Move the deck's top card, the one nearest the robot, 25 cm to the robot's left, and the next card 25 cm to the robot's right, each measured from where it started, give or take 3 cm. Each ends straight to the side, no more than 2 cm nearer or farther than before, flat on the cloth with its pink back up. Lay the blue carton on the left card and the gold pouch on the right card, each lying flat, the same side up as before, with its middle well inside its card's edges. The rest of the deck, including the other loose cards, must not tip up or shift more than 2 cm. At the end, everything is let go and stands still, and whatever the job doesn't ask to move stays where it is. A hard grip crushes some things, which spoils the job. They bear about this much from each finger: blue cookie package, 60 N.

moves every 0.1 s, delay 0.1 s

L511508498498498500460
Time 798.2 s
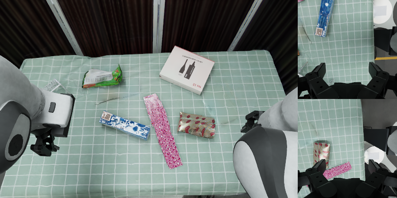C567 R565648278499600495492495400085e556560163 L437647289498600499495499400085e432560172

L522515496497496500460
L543530492493491499460
L561544489490488498467
L572554488489486498476
L576559489488485498485
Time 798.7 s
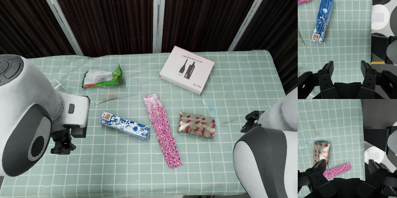C567 R565648278499600495492495400085e556560163 L448653286500600494502494400050e434559176

L576560489487485498494
L575559489487484498500
L575558490487484498500
L576557491487484498500
L578556492487484498500
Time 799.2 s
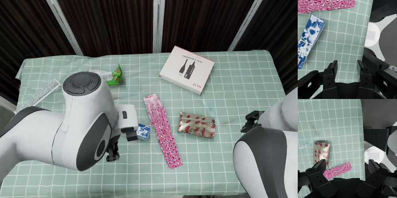C567 R565648278499600495492495400085e556560163 L475672280504598481520480404040e437554194

L579556492486484498500
L580557492486484498500
L581558492486484498500
L581559492486484498500
L582560492485483498500
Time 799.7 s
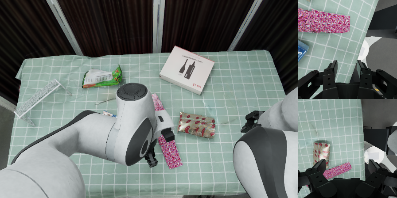C567 R565648278499600495492495400085e556560163 L502690276511595469536467413040e446554218

L573554493487485498500
L565549494488487498500
L549537497491490499500
L536528499493492499500
L523517501496494499500
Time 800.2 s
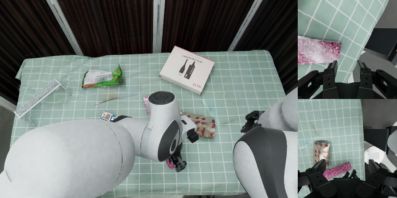C567 R565648278499600495492495400085e556560163 L523705272517590460547457423040e455562240

L515510501498496499500
L510506501499497500500
L508504500
L507504499
L506505498
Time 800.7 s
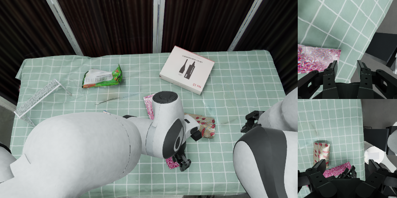C567 R565648278499600495492495400085e556560163 L527708273519589458549454426040e457566244

L505505498
L504505499
L503503500
L501502501
hold
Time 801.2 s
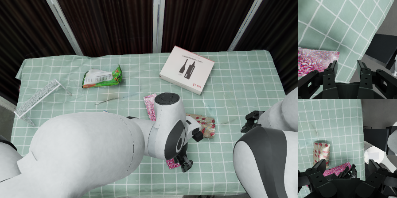C567 R565648278499600495492495400085e556560163 L529709272519588457551454427040e458566245

hold
L499499501
L499499501
L498499501
L498499500
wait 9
L498504500500502500500
L496510500500505500500
L496516500500507500500
L495521500500508500500
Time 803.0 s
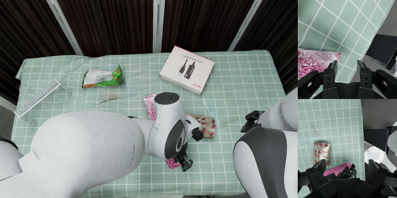C567 R565648278499600495492495400085e556560163 L528710273519588457550454427040e458567246

L497525498500509500500
L501526497500510500500
L503521499500508500500
L505515502500505500500
L501511503501503500500
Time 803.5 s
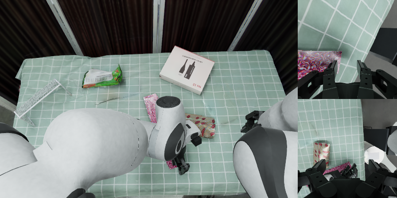C567 R565648278499600495492495400085e556560163 L527715270516588455544453423040e460569249

L496510503
L488511500
L481512497
L469512493
L460512489
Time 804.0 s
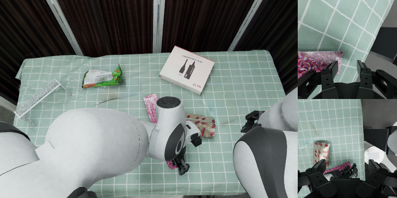C567 R565648278499600495492495400085e556560163 L526716270515588455543453423040e460569249

L453509488
L451505489
L451502492
L451501494
R493510500498501500460 L451502497
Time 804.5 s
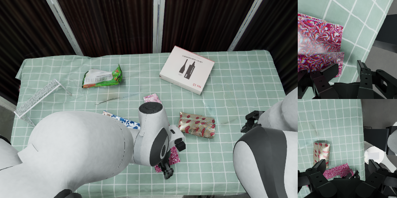C567 R565648278499600495492495400085e556560164 L511718267514588455543453423040e456567247

R486519500496502500460 L452501499
R472538499492504500460 L453501501
R460556499488505500467 L453500502
R453568500486506500477 L454500503
R451574501485507500486 L454500503
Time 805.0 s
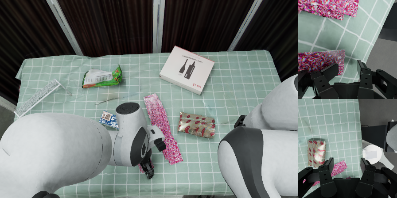C567 R558656277499599489490489401050e556558169 L495719267515588455543453423040e451564245

R451575502485508500495 L453500503
R452574502485508500500 L453500502
R452573502484508501500 L452500502
R451572504484508501500 L452499501500503500500
R450571506484509501500 L452499501499503500500
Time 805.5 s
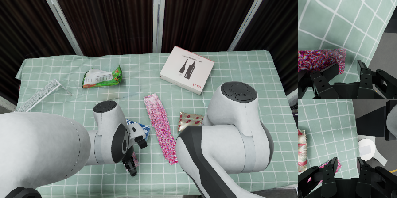C567 R541681275498596472483472405040e555553194 L480719270516589456544454423040e446562243

R449572507484509500500 L452499500499503500500
R453565507485508500500 L458499499499503500500
R458559507487507500500 L463498498499503500500
R468545507490506501500 L473498497499503500500
R476533507493505501500 L480498496498503500500
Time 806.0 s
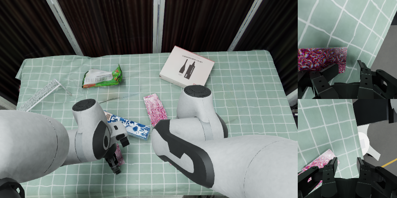C567 R526702275496590456477457413040e553557224 L466719272516589457544455422040e442561242

R484520506496504501500 L487498495498503501500
R489511506498504500500 L491499495498503501500
R492506504499503500500 L493499495498503501500
R493504503 L494499495
R494503502 L494499495
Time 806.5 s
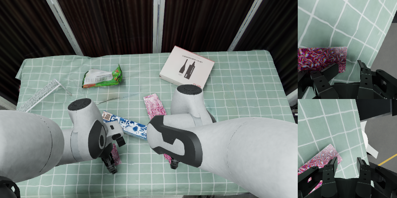C567 R523708276495588453475453415040e551561234 L463719272516589457543455422040e441561242

R494504501 L494499495
R495504500 L495499496
R496504500 L496499497
R498503500 L498500498
hold
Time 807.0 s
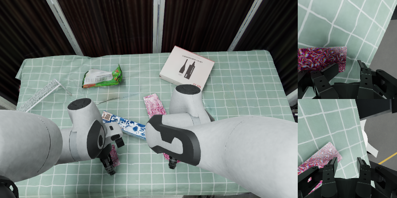C567 R521709276494588452474452416040e551561234 L461719271514588455542453422040e440561242

hold
hold
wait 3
R502499500 L501487500
R504499500 L501475500
R507499499501497500500 L502470505503504501500
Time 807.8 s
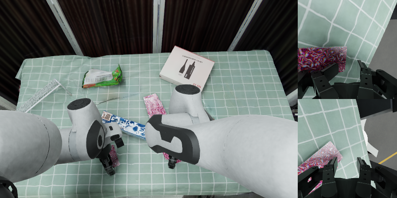C567 R521709277494588452474452416040e551562235 L461718270514588454542453422040e440560241

R510499499501493500500 L504468510507509502500
R511499499501491500500 L508465520512517504532
R513499498501489500500 L512462526515523506532
R513498498500489500500 L516463532517527507529
R512498498500491500500 L520464537517529507521
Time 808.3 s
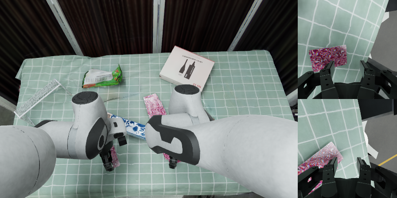C567 R522709277496588452477453415040e551562235 L462707276503593463529464412055e441556230

R511504498500492499500 L522471543517530507512
R510509498500494499500 L523477548517530507500
R509515497500495499500 L525487551517530507500
R508520497500495500500 L527495553517529506500
R507522494500495500500 L529503553516528505500
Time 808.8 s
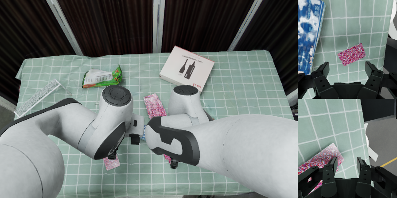C567 R523711277497588453480453414040e551562236 L467697291481597488494486401071e442554222

R507522492499495499500 L531510554515527504500
R507517492500495499500 L529514548509518502500
R507511494500496499500 L528516542504510499500
R511509494500496499500 L524514533501504498500
R515508494500496499500 L520512527500502498500
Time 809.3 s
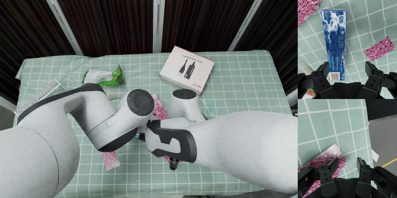C567 R523715276497588452481453414040e551564240 L473697306474596509469500405071e444556229

R523507494500496499500 L515510519
R531508494500496499500 L511508514
R542508493500496499500 L509507510
R549508493500496500500 L507506508
R554506493500496500500 L507505508
